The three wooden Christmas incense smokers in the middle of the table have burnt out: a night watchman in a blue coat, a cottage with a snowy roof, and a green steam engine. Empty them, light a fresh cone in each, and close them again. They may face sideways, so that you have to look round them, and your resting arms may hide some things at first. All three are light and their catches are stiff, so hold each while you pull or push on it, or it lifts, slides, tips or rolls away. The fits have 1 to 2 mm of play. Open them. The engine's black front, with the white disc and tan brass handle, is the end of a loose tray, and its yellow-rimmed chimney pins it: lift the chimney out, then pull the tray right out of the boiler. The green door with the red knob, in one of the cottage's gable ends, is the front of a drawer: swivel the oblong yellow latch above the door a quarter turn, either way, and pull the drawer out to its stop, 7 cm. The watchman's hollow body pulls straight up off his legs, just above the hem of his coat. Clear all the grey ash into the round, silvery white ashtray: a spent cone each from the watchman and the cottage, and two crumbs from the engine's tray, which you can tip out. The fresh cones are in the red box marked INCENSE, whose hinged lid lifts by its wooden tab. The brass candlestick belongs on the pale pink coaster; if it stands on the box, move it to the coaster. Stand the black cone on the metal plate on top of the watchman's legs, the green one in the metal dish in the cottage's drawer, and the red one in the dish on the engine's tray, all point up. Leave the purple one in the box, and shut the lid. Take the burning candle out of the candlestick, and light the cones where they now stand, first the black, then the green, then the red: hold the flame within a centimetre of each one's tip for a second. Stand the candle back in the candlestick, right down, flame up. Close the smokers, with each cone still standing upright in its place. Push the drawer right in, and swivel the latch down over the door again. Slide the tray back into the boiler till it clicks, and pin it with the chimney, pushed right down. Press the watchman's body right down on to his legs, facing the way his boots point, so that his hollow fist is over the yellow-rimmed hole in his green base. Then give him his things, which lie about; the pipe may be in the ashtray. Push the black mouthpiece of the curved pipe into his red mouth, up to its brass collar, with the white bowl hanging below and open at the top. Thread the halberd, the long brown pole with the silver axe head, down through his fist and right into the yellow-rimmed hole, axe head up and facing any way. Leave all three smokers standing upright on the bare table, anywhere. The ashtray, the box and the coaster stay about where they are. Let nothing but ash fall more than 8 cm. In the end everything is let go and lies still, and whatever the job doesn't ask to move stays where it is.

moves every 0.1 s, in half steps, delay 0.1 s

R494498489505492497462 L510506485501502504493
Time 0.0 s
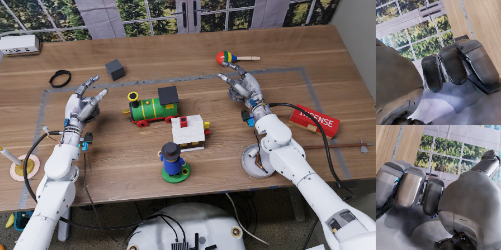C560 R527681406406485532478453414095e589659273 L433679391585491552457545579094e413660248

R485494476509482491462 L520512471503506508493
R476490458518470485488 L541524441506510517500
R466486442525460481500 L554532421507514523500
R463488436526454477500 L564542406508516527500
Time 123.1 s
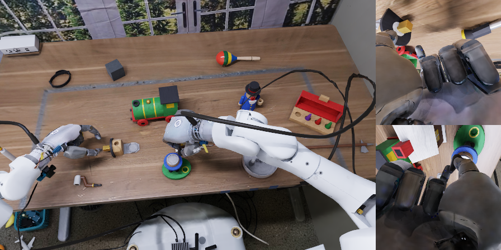C560 R490688338505600507574501433009e601648282 L427705354549587509475504597036e389640231

R479496491
R494498499
hold
hold
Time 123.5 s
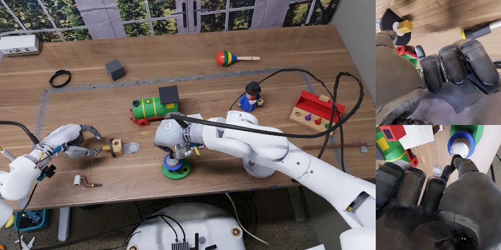C560 R487687337505600507575501434009e598650283 L427705354549587509475504597036e389640231

R500514502
R501526504500500502493
R502532500
R502530498
R501524496
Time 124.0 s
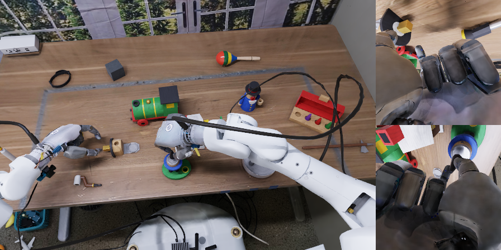C560 R487691338504600507575502434009e598650282 L427705354549587509475504597036e389640231

R501522496
R501514496
R500508498
hold
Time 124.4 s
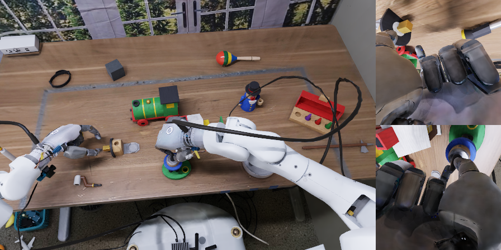C560 R488694338505600507575501434009e598650281 L427705354549587509475504597036e389640231

hold
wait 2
R498500498500500500523
R500500498500500500523
R500500498500500500515
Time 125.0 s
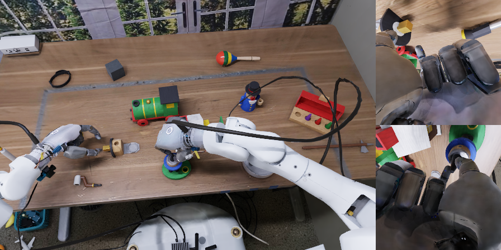C560 R487694338505600507575501434019e598651281 L427705354549587509475504597036e389640231

hold
hold
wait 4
R509486509
R517470519
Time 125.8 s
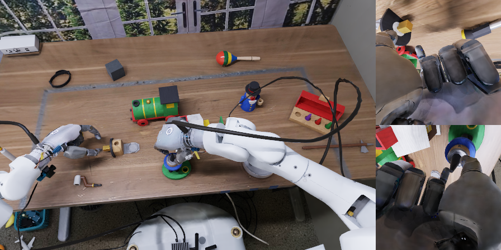C560 R488694338505600507575501434027e599650281 L427705354549587509475504597036e389640231

R543460535502504500500
R564460544502508500500
R593484542502514500500
R612504535502518500500
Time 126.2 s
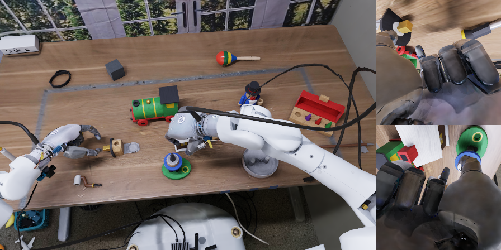C560 R498688344505600507573501431027e605644281 L427705354549587509475504597036e389640231

R625516529500520500500
R625514529500518500500
R627516531498520500500
R627516531498520500500
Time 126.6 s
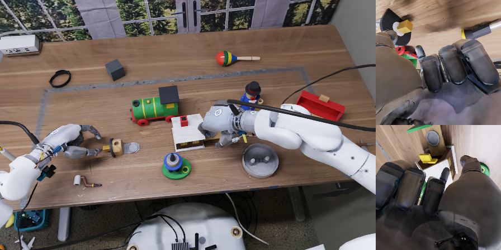C560 R525691351505600506562502422027e620631270 L427705354549587509475504597036e389640231

R629518531500520498500
R629518531500520498500
R629518529498520498500
R631516529498520500500e505504454
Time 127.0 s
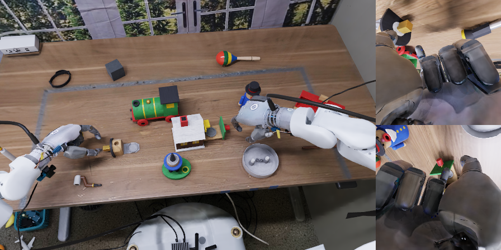C560 R547693356506600506553502415027e626623262 L427705354549587509475504597036e389640231

R631514531500520500500e500514458
R631514533500522500500
R630512535500522498500
R629514533500522500500
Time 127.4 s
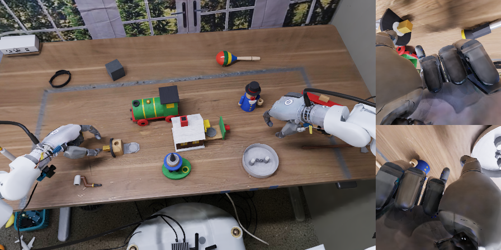C560 R572697362507600504541501409027e626623256 L427705354549587509475504597036e389640231

R629514533500520500500
R631514531500520500500
R629512533502520500500
R626510535502520500500
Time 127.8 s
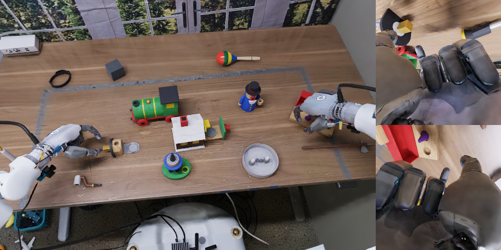C560 R597700368508600503528501404027e627622256 L427705354549587509475504597036e389640231

R613510531500518500500
R597510526500516500500
R568506518500512500500e493512521
R547506513500508500500e492514515
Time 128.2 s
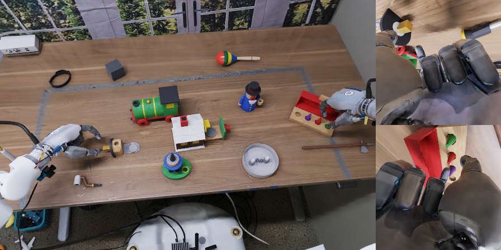C560 R618702373509600503517501402027e627621261 L427705354549587509475504597036e389640231

R521500509
R507496507
R499498504
hold
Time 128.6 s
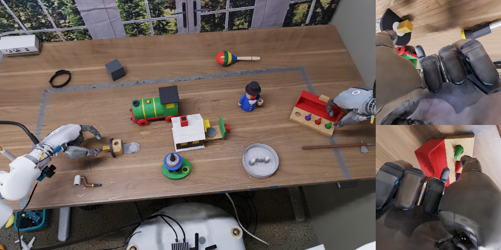C560 R623703374508600502515501401027e626622262 L427705354549587509475504597036e389640231

hold
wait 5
R500516500
R502532500500498500500
R502544500
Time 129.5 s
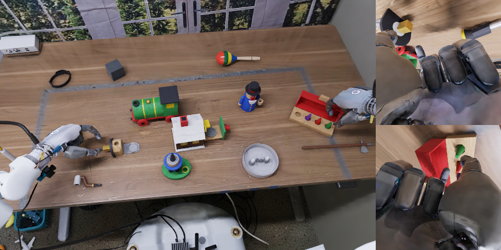C560 R623704375508600503515502401027e625623263 L427705354549587509475504597036e389640231

R504546501
R502538502
R500532500
R500516502
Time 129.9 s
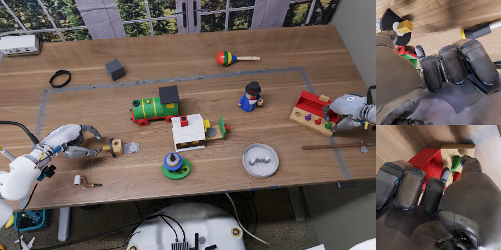C560 R624713375509600503516501401027e624626266 L427705354549587509475504597036e389640231

R498506500
hold
hold
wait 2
R500502500500498500471
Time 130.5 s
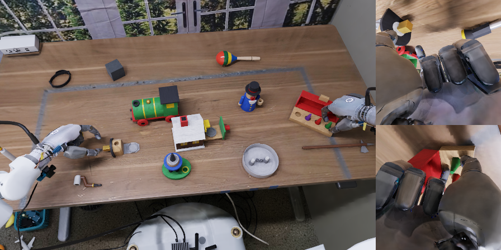C560 R624714375508600503516501401027e623627267 L427705354549587509475504597036e389640231

R500502500500498500471
R502500500500500500493
R502500498500500500493
R502502498500500500493
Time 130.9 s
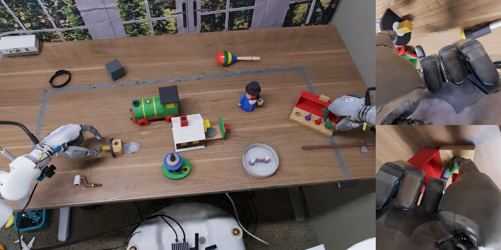C560 R623714375508600503517502401009e623627267 L427705354549587509475504597036e389640231

R502502498
hold
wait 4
R500484500
R500466500
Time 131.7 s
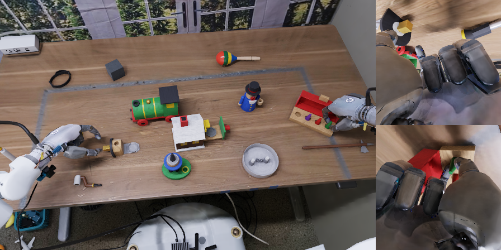C560 R624714375508600503516501401009e623626267 L427705354549587509475504597036e389640231

R493444503
R486434502
R458422500
R434414498
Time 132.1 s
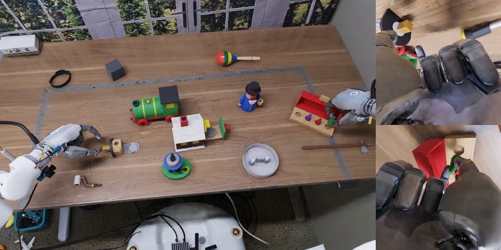C560 R621703375508600502516501401009e625623263 L427705354549587509475504597036e389640231

R406422496
R391436496
R376460492
R372472493e492524489
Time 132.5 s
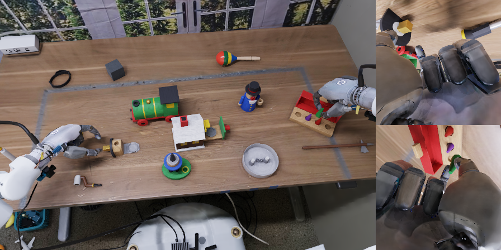C560 R604690374509600502515501401009e627622257 L427705354549587509475504597036e389640231

R366488490
R363494494
R363496494
R364496492
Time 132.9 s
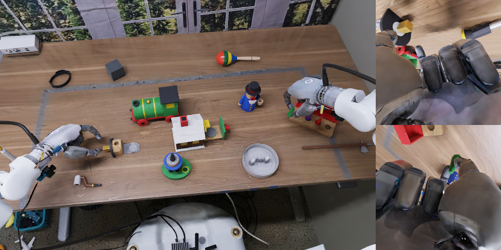C560 R579688373509600503515501401009e625626257 L427705354549587509475504597036e389640231

R364496492
R364496492
R364502492
R362508492
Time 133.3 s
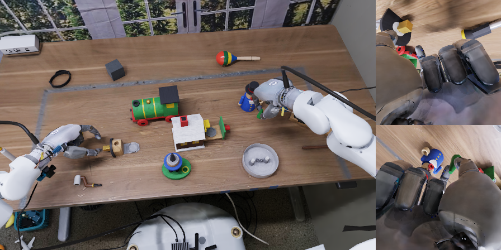C560 R554688372509600503515501401009e620632265 L427705354549587509475504597036e389640231

R368528491
R372542491
R398556491
R420560492
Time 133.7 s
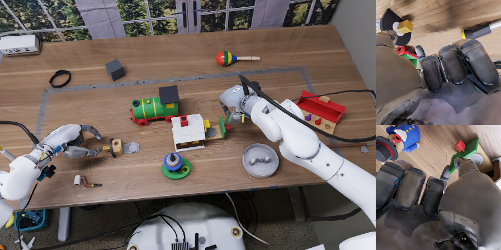C560 R530695371509600503516502401009e609645274 L427705354549587509475504597036e389640231

R452548497
R466534495
R484512502
R492502501
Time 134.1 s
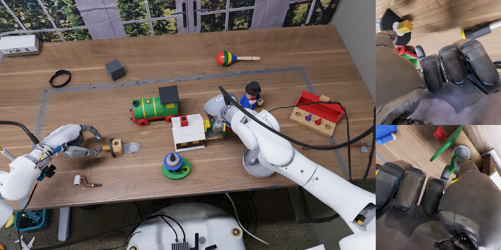C560 R521704370508600503517501401009e601651276 L427705354549587509475504597036e389640231

R499496504
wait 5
R498510502
R495524503
R496530499
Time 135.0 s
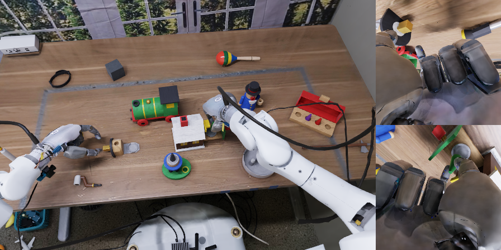C560 R520705371508600503516502401009e601651276 L427705354549587509475504597036e389640231

R496528497
R498522498
R499522494
R499516494
